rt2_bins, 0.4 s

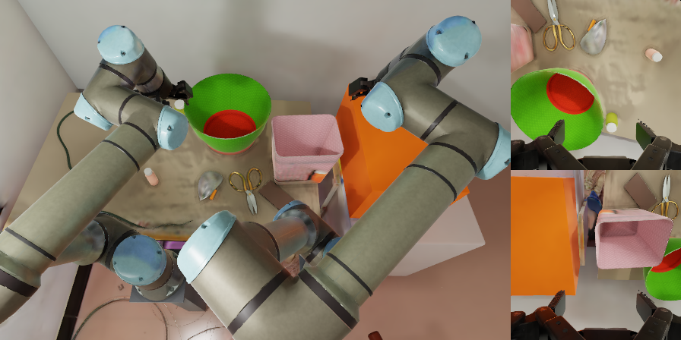R 376 -325 493, 47 2 -88, -1 100 2, 88. L 426 218 393, 36 -7 -93, -16 98 -13, 88. Camera -173 -14 1051, 50 -2 -87, 0 -100 2

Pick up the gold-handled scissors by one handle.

0 128 128 128 128 128 128 0 118 56 30 119 162 167 0
